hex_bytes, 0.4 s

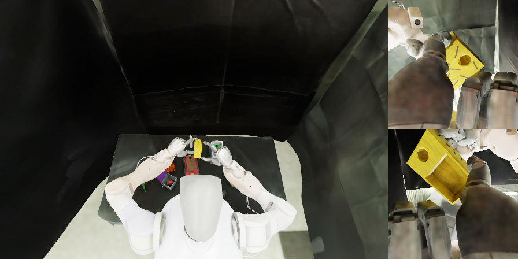R 57 1075 569, -86 18 47, -14 82 -55, 88, tips -61 -47 200, -59 -153 199, -22 -78 97, -3 -80 91, 16 -85 80. L -4 1102 620, 87 36 34, 12 -82 56, 64, tips -52 62 198, -52 141 199, -25 78 97, -3 80 93, 15 86 83. Camera 1352, -1 83 56, 100 1 0

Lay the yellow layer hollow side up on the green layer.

8018018337FF7F780904D7F78157FB7F47E67F9800800800800800800800800800800800800800800800CA1800800800800800800800800800800800800800800800
